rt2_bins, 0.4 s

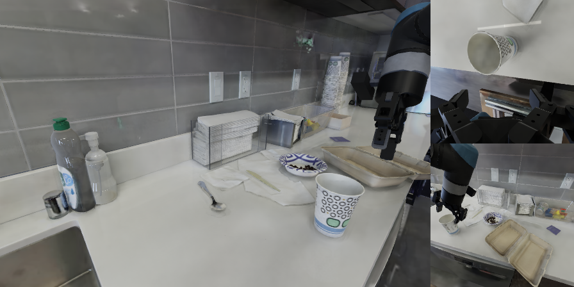R 316 -13 180, -12 49 -86, -3 -87 -49, 85. Camera 228 491 341, 73 -59 -35, -63 -78 0

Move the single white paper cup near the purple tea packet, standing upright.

0 124 132 103 166 81 148 0
